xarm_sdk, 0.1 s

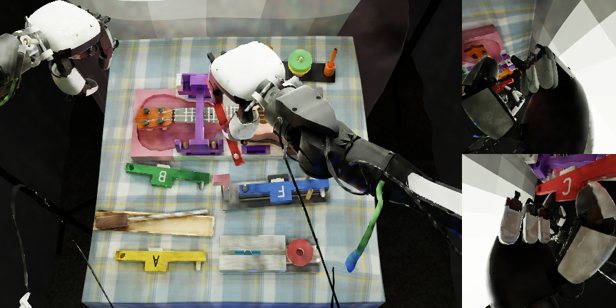R 490 26 139, -17 66 -73, -95 -32 -7, 35, tips 41 105 71, 45 48 83, 26 79 3, 39 82 -12, 57 74 -22. L 569 244 123, -21 -45 -87, 91 -42 0, 25, tips 23 -99 80, 24 -51 84, 19 -76 14, 35 -76 4, 52 -75 -7. Camera 151 -9 869, 34 3 -94, 1 -100 -3
right.set_servo_cartesian([490.3, 25.6, 138.6, -174.6, 42.8, -67.6])
right.set_gripper_position(323)
right.move_thumb(40.8, 104.9, 70.8)
right.move_index(44.9, 48.0, 82.7)
right.move_middle(25.8, 79.3, 3.4)
right.move_ring(39.1, 81.9, -12.1)
right.move_little(56.7, 73.7, -21.6)
left.set_servo_cartesian([568.8, 244.0, 123.3, -179.9, 29.8, 65.4])
left.set_gripper_position(228)
left.move_thumb(23.4, -98.6, 80.2)
left.move_index(23.9, -50.9, 84.4)
left.move_middle(18.7, -76.0, 14.2)
left.move_ring(35.1, -75.6, 3.7)
left.move_little(51.8, -74.8, -7.0)

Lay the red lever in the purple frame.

right.set_servo_cartesian([504.0, 75.2, 144.7, -185.9, 50.5, -88.6])
right.set_gripper_position(0)
right.move_thumb(40.8, 105.0, 70.8)
left.set_servo_cartesian([568.8, 244.0, 123.2, -179.8, 29.7, 65.4])
left.set_gripper_position(284)
left.move_thumb(23.4, -98.4, 80.1)
left.move_index(23.9, -51.5, 84.2)
